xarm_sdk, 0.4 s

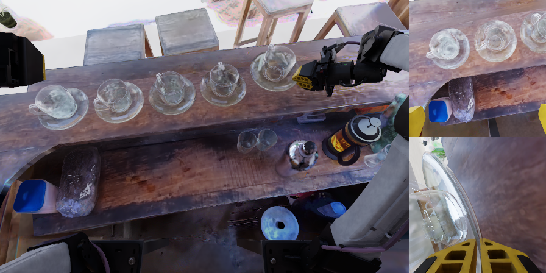R 462 -269 207, 35 74 -58, -24 -52 -82, 2. L 272 294 457, 46 2 -89, 1 -100 -2, 94. Camera 57 -1 708, 40 -1 -92, 0 -100 1
right.set_servo_cartesian([461.8, -268.9, 207.1, -125.3, 0.0, -25.0])
right.set_gripper_position(21)
left.set_servo_cartesian([271.8, 294.2, 456.9, -178.8, -27.2, 0.2])
left.set_gripper_position(850)

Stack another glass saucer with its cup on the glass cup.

right.set_servo_cartesian([453.1, -268.0, 210.8, -125.5, 0.7, -24.7])
right.set_gripper_position(0)
left.set_servo_cartesian([272.7, 299.8, 448.6, -180.8, -28.5, 2.9])
left.set_gripper_position(777)
